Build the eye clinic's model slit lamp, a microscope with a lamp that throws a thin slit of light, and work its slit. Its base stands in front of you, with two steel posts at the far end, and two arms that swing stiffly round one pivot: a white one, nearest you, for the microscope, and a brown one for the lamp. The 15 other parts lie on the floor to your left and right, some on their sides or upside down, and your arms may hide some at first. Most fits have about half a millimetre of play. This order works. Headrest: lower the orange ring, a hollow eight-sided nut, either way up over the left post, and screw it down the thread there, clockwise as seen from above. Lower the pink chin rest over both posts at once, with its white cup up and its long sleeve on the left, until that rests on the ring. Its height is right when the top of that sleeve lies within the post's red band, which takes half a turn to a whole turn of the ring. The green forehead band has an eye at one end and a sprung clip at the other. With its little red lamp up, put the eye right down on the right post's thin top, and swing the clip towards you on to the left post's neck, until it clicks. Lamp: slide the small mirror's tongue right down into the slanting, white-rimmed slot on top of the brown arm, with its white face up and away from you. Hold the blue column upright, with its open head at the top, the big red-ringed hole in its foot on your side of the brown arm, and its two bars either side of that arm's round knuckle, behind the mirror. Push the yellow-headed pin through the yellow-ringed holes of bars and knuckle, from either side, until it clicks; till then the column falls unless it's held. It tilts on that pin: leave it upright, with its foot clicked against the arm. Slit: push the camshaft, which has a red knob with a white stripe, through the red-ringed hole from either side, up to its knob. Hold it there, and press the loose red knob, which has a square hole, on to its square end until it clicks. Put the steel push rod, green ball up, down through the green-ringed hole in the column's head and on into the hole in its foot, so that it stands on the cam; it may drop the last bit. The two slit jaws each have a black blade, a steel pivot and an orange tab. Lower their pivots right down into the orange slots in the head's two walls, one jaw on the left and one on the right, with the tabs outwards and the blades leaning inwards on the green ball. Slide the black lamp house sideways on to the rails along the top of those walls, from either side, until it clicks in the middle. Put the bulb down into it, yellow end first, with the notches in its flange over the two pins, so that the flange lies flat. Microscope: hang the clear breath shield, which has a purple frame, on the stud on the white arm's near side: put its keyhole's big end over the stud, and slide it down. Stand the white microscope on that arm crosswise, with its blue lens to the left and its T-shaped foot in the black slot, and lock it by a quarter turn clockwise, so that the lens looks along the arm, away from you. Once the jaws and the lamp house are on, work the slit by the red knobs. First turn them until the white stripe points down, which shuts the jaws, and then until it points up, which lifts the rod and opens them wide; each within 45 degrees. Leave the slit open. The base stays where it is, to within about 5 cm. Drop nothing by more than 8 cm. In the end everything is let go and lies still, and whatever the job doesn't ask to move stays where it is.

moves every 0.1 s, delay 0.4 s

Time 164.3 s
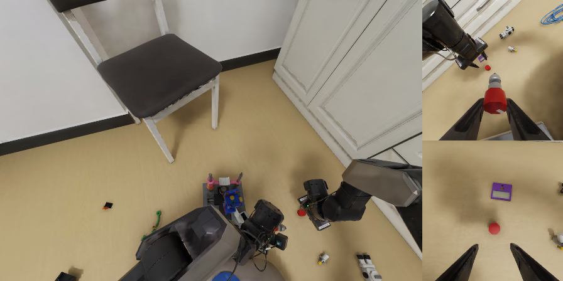C559 R597685273521597509539500408048 L550659258557580518475538411030

R505509499
R505509498
R504507499
R504504499
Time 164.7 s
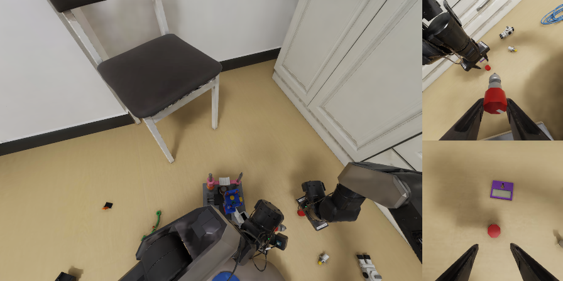C559 R597689273522597509540500408048 L550659258557580518475538411030

R503502498
R503501499
R503501499
R502501499
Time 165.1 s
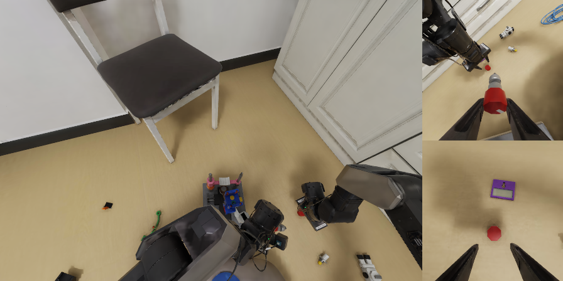C559 R598691273522597510540500408048 L550659258557580518475538411030

R502501500
hold
hold
hold
hold
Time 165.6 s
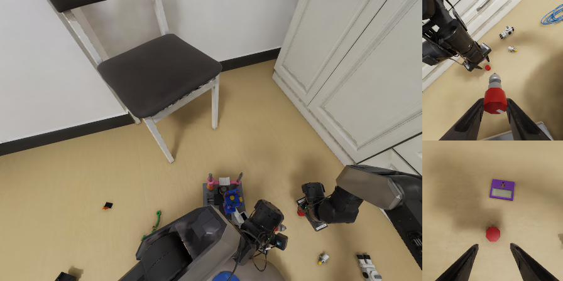C559 R599691273522597510540500408048 L550659258557580518475538411030

hold
R501506499
R502512498499500499500
R503516498
R503517499499501500500
R504516499
R504516499
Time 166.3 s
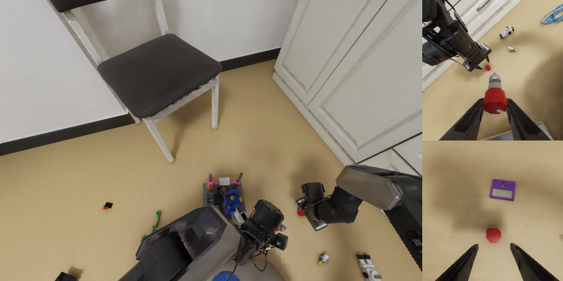C559 R599693273523597510540500408048 L550659258557580518475538411030

R504516499
R503516499
R503512499500501500500
R502507500
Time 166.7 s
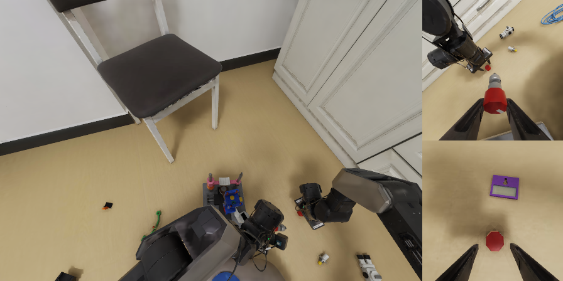C559 R600698274523597510539500408048 L550659258557580518475538411030

R501503500
hold
R500500499500500499466
R500500498500500500466
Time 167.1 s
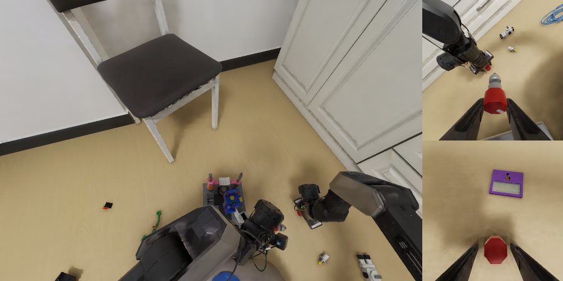C559 R602703275524597510539500408048 L550659258557580518475538411030

R499500498500500500479
R499500499500500500485
R499500499500500500485
R499500499500500500485
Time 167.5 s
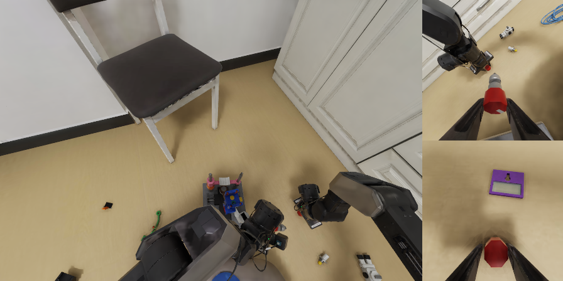C559 R602703275524596511539500408033 L550659258557580518475538411030

R499493501
R499486503
R500475503
R501466505
R500475506
R500487508
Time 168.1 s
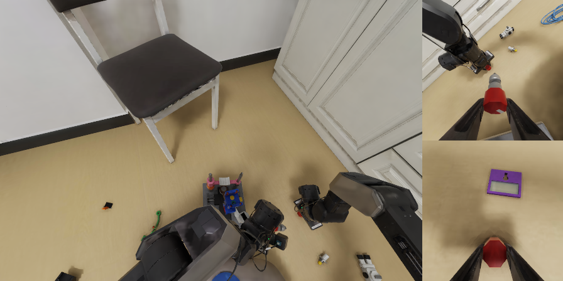C559 R602703274524597509539499408030 L550659258557580518475538411030

R500495506
R500498503
R499499502
R499499502
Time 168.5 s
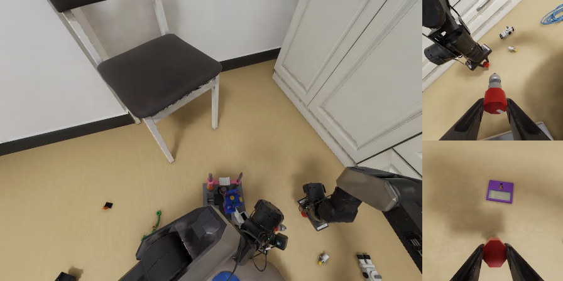C559 R602694273524597509539499408030 L550659258557580518475538411030

R500499502
hold
R498489502500500501490 L498489498500500498490
R496478503500499503490 L495477495500499496490
R482483506499497509490 L488471491498499494490
R469494508499496515490 L485470487496498493490
R465503504498495517490 L477475487494497494490
R466507501497495517490 L472479488494497494490
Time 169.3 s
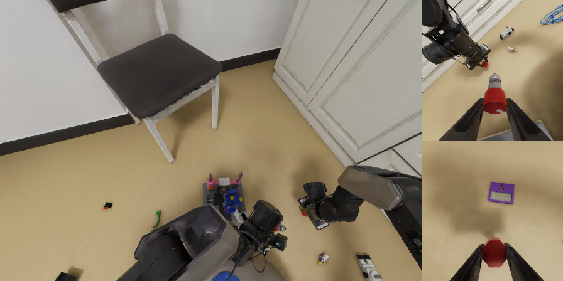C559 R602692273523597509539500408030 L549657258557580518475538411030

R467507501497495517490 L469483490493496494490
R468506501498496517490 L468486493492495494490
R468504501498496517490 L468492498492495494490
R468503500498495517490 L468497502492495494490
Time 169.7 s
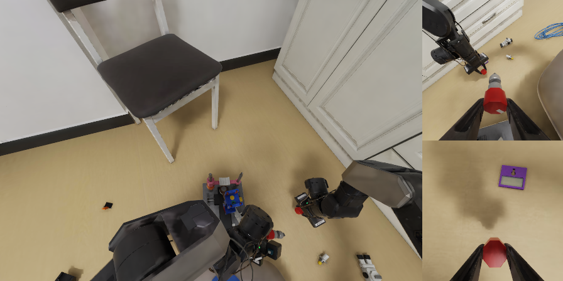C559 R591690276502600508542507410030 L542648252563576515481534408030

R468501501498496517490 L468503505492494495490
R468499500498496517490 L468505504492494496490
R469497500498496517490 L470509502492495496490
R469496499498496517490 L471512500492495497490
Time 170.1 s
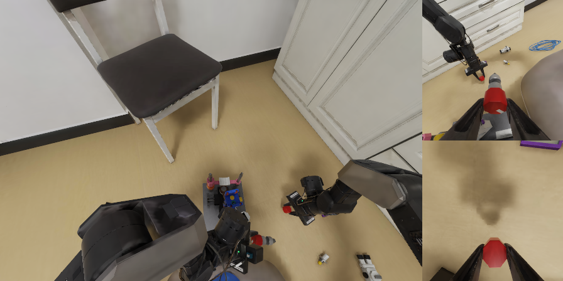C559 R578691277477597506545516412030 L530644249570571510489525404030

R470495499498497517490 L472512501493495497490
R471494499498497517490 L474510501493496497490
R472492499498497517490 L476509502493496497490
R473490499499497517490 L478508503494496497490
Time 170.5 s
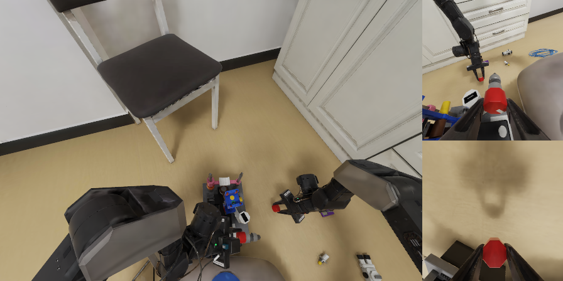C559 R566689278453588502544525414030 L519645250574567509498515401030

R474488499499497517490 L480507502494496498490
R475487498498497517490 L481507501494496498490
R476486499498497517490 L485507501495497498490
R476485499499497518490 L486507501496498498490
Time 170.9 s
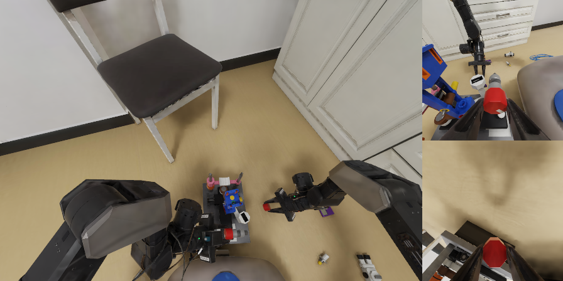C559 R554685278432573499539535415030 L510647253577563508505507400030

R477484499499498518490 L490506500497498498490
R478483498498498517490 L492505499497498499490
R479482497498498517490 L496504497
R480483498498498516490 L498503497
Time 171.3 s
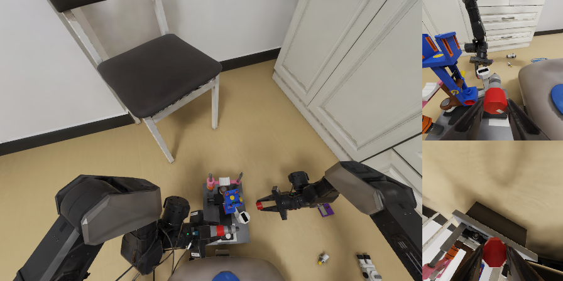C559 R545678279416554495532543416030 L503649254579561508509501400030

R487490498498499510490 L499502497
R487495497499499505490 L499502496
R486496497500499503490 L499502496
R485495496501499503490 L499502497
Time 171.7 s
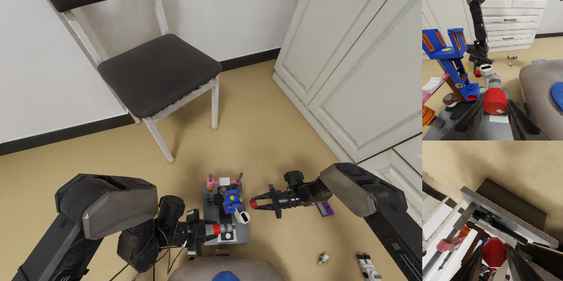C559 R537670279405531492523549416030 L501649255580560509511499401030

R486495496 L499501499
R489496497500499502490
R492496498
R492498498
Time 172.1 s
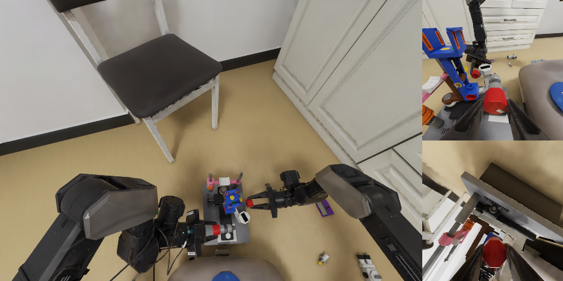C559 R532668279403524492519550416030 L501650255580560508511499401030

R492500497
R491501496
R493501496
R496501497
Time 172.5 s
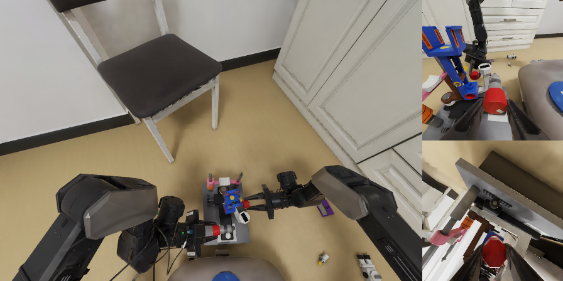C559 R529667278403522491519550416030 L501650254580560508511498401030

R498501498
hold
hold
hold
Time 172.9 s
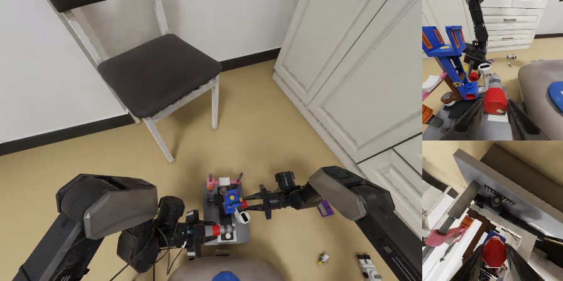C559 R527666278403521491519551416030 L501650254580560508511498401030

L491505504497498498490
L482510508495496496490
L475521513492494497490
L476528514491494496490
L481527512492495497490
L481528512492496497490
L483525512492496496490
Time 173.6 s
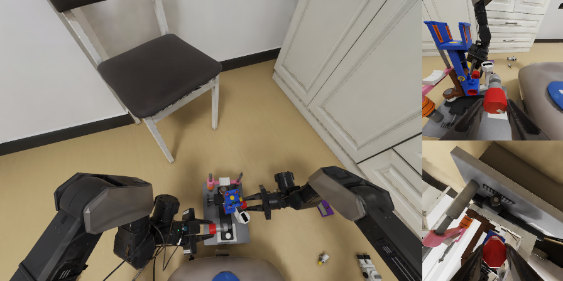C559 R526667277403521491519551416030 L497652256582557507514492401030

L485523513494495497490
L488517508496497498490
L501511504
L510507504
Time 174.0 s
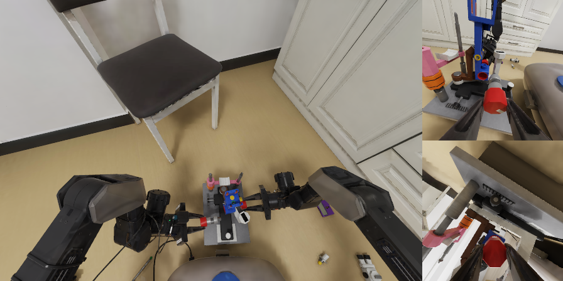C559 R526667277403521491519551416030 L489661261585552506519480404030

L514504504499500499490
L513502502
L510502502
L507502501
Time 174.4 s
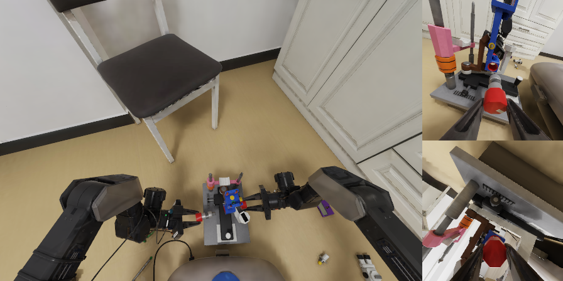C559 R526667277403521491519551416030 L486667265586551507523474406030

L507501501
L508500502
L509499503501500499490
L507499502
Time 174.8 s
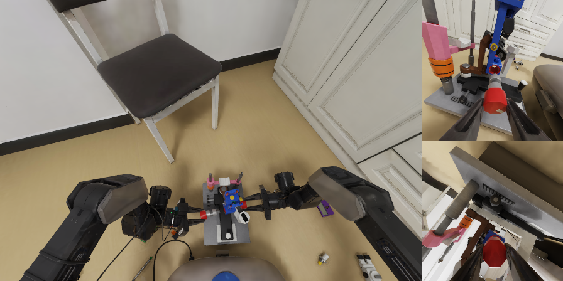C559 R526667277403521491519551416030 L490668267587550507523474406030

L504500500
L502500500
L502499501
L503499501
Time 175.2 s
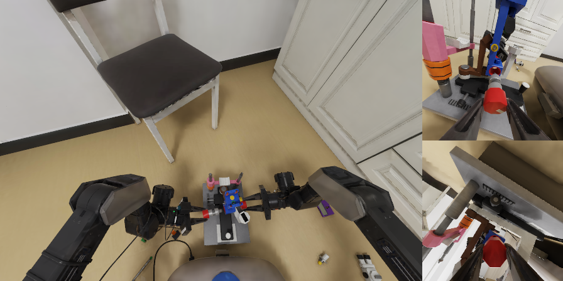C559 R526667277403521491519551416030 L492668268587549507523473406030

L502499500
hold
hold
hold
R496500499 L503498503501500501490
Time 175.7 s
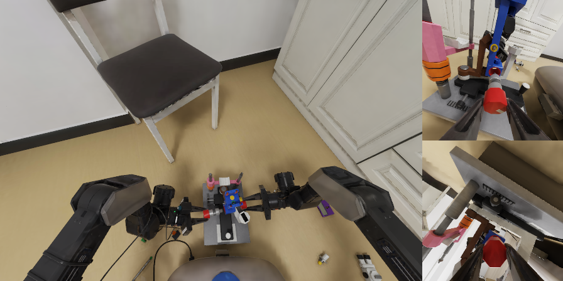C559 R526667277403521491519551416030 L493668268587549507523473406030

R492500498499500501490 L507495507
R490499496 L510498503
R491500495500498501490 L510501501
R494500496 L507503498499500500490
R495500497 L505502499
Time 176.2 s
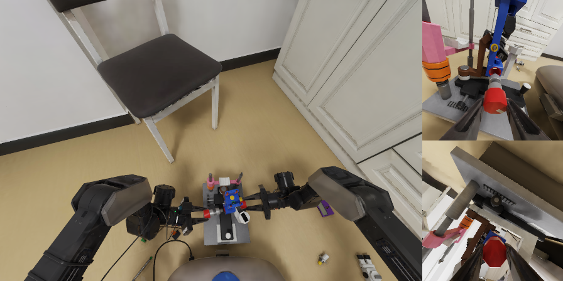C559 R525667278403521491519551416030 L493668268586550507523474406030

R495500497499500500490 L505501500
R495500498 L505501501
R495500498 L506500501
R497500499 L506500500
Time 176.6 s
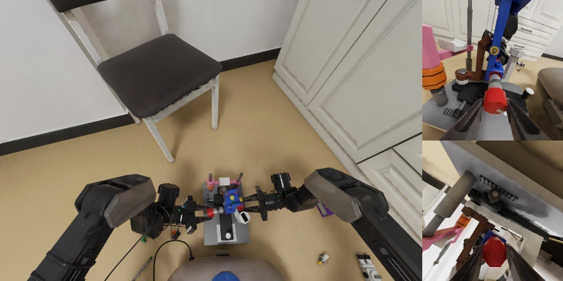C559 R522667276403520490519550416030 L496668269586550507523474406030

L506500501
L504500500
hold
hold
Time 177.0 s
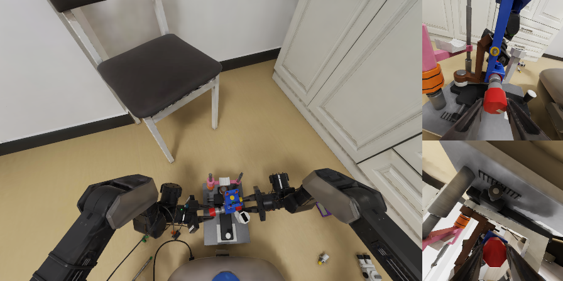C559 R521667276403520490519550415030 L498668269586550508523474406030

hold
hold
R499500500 L504500501501499499490
R498499500500500501490 L508500503502498498490
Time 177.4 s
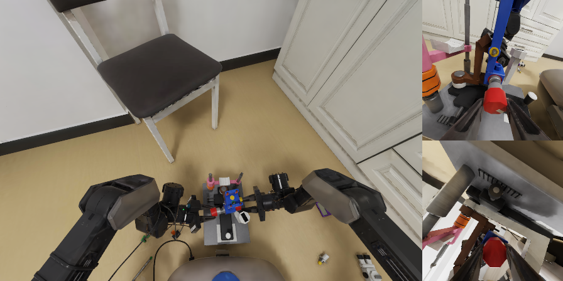C559 R520666276403520490519550415030 L500668269586550507523474406030

L511500503502498498490
L510501502
L506501500
L504501499
L503501499499500500490
L505501500
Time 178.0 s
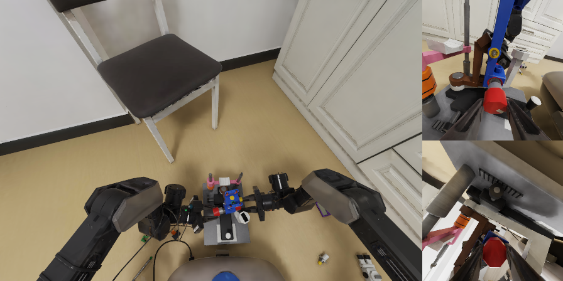C559 R520667276403520490519550415030 L502668270587548510525474407030

L505501501
L505500501
L504500501
L503500501
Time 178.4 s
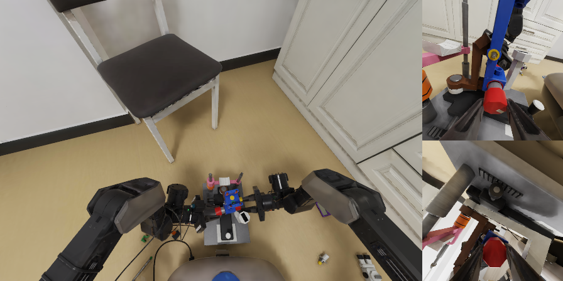C559 R520666276402520490519550415030 L504668270587548510525474407030

L503500500
hold
hold
hold
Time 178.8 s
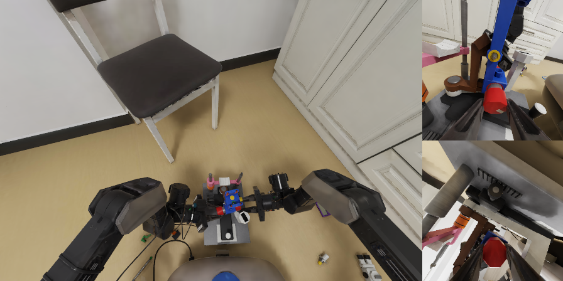C559 R520667276402520490519550415030 L505668271587548510525474407030

R499500499 L503498503501500500490
L504496505
R499500498499499501490 L504494506502500500490
R499500498 L503495505
R498500497 L504495504502501499490
R498500497500498501490 L505493505503501498490
R497499498 L506495504
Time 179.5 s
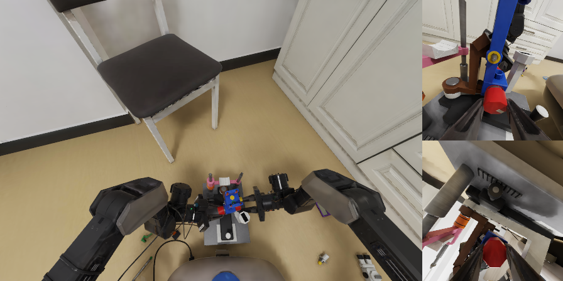C559 R520667276402520490519550415030 L507668271587548510525474407030

R497499498 L506496503
R497499498 L506495503
R497499498 L505495502
R497499498 L504495502
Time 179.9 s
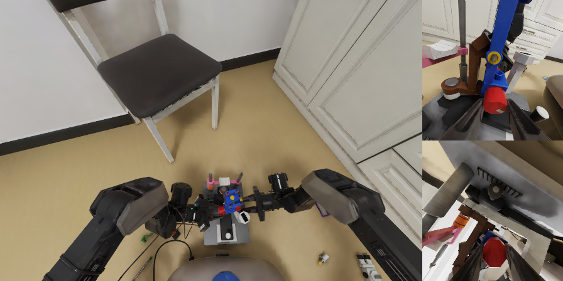C559 R520667276403519489520550416030 L507668271587548509525474407030

R497499498 L504495502
R497499498 L504495502
R497499498 L504495502
R497499498 L504495502
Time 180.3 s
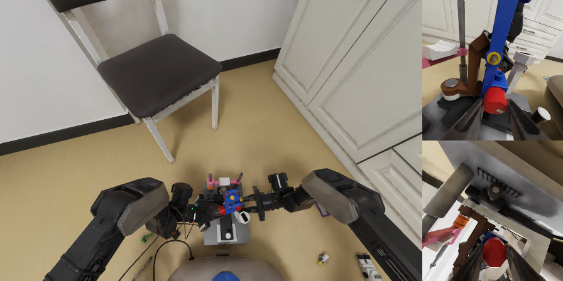C559 R520667276403519488520549415030 L507668271587548510525474407030

R497499498 L504496502
R498499498 L504496502
R498499498 L504496502
R497499498 L504496502
R497499498 L504496502
R498499498 L504496502
R498499498 L504496502
R497499498 L503496502
R497499498 L504496502
R500500500501499500490 L500501499499500500490
R503501502501498499490 L496505496497499500490
R503501502500499499514 L496505497498499500514
R503501502499500499513 L496505497498500501513
R503502502500501498510 L495506497498500502509
R508504506501502497500 L492507498497499503500
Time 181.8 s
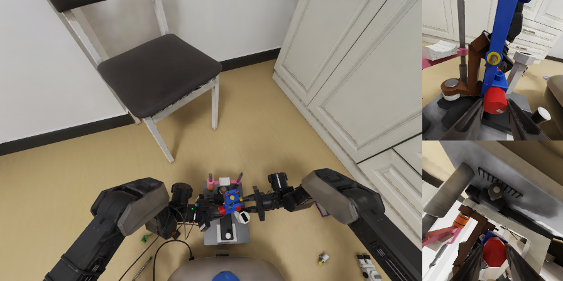C559 R520667276403519488521550416030 L507668271587548510525474407030

R509504506501502498500 L491508498497498503500
R508505506501502498500 L491508498497498503500
R520502509501502497500 L481500500
R531499512 L471490502499499501500
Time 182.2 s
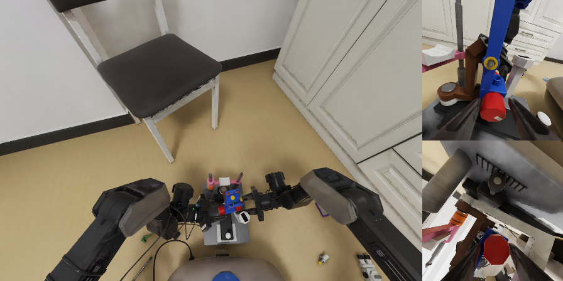C559 R519666275403518485522550416042 L509667271588546510523475406041

R541500514503502496510 L463488502498498504500
R544502516506502495510 L463490500496496508500
R536502513505502495505 L471492499495497507500
R535507511508501492512 L478498497493496510495
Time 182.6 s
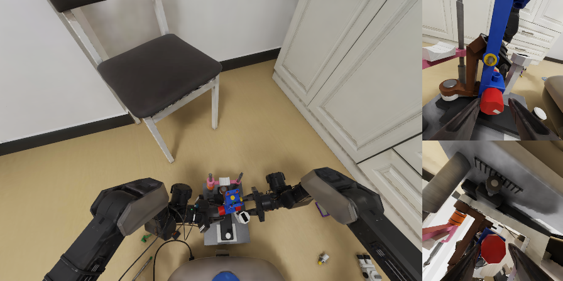C559 R521666274403519484524550417042 L506667270588547509524473407041

R537511509512500490512 L480505495491495514495
R526506508507501493507 L488503495494497509500
R527507508508501493512 L491502494494498509500
R532510507512499490511 L489506490491498513500
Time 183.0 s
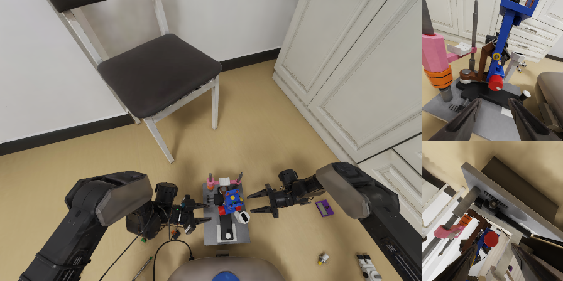C559 R534667278404526486526555421054 L493664269583555509529471409040

R537512507514498488509 L487506487490497515495
R540512509514498488500 L486505488491497515495
R540511508514497488500 L484505488491498516494
R539511506513496487500 L483505489491498516500
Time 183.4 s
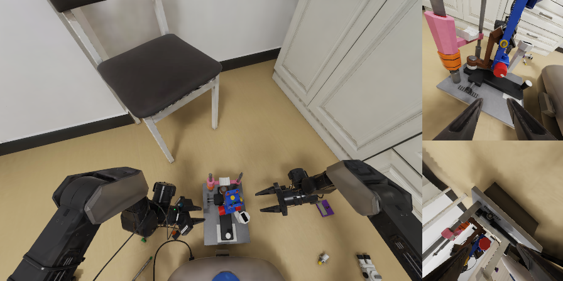C559 R544671280408538489534563431070 L488666267572569507538468413037

R540510504512496487500 L482505488492498516500
R540509505512496487500 L481505488492498516500
R541509504511496487500 L479506485491498517500
R541508504511495487500 L478506485492498517500
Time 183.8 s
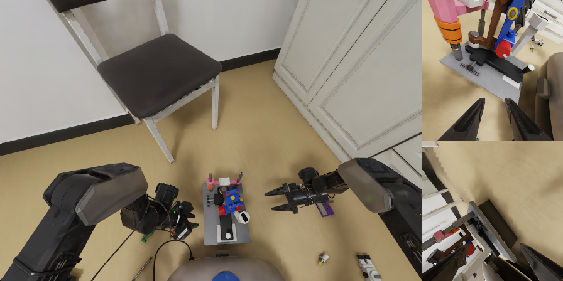C559 R557676281416554493549569447076 L481670261555584498549466419030

R542508503510494486500 L476509481491498517500
R542507502510494486500 L474512477490498517500
R528503502506498491500 L483509485494499510500
R529502501505497491500 L481509485494498511500
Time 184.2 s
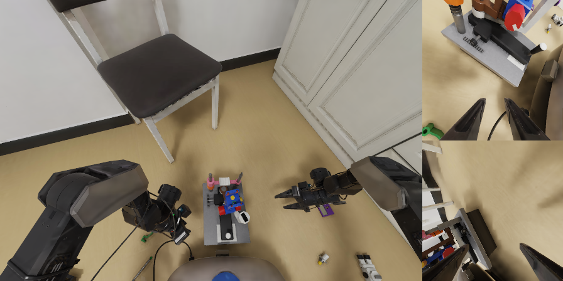C559 R571681282428569496565566463076 L473672256533594489559470425029

R536504500507493488500 L472511484493497516500
R527502501505497492500 L480509488494498511500
R530501500504497491500 L481510486494497510500
R536502498506493487500 L474512484493496514500
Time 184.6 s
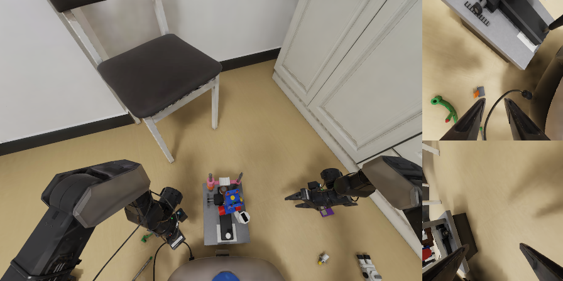C559 R583684282440580499577559476076 L465675251516597482566476428029

R528500500504496491500 L479510485494498511500
R531499499503497491500 L479512484495498511500
R537500498505493488500 L475514482494496515500
R530500498503496491500 L479511484494497511500
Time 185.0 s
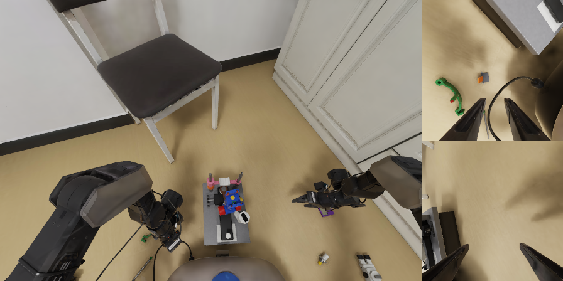C559 R593686281451587500587549488076 L457677247500597475571482432029

R531499497502496490500 L478513482494498511500
R537499495503493487500 L472515481494498515500
R530498497503496491500 L478514483495498511500
R532497495502496491500 L484522483496498507500
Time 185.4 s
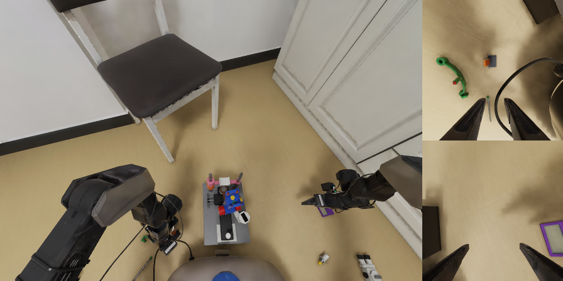C559 R604686281463593502593537498076 L450681242486594469576490436029

R536498493501493488500 L486530485498499506500
R530498495501495490500 L488527486498499504500
R529499494501496491500 L492515486497499503500
R529500492500495491500 L495505492
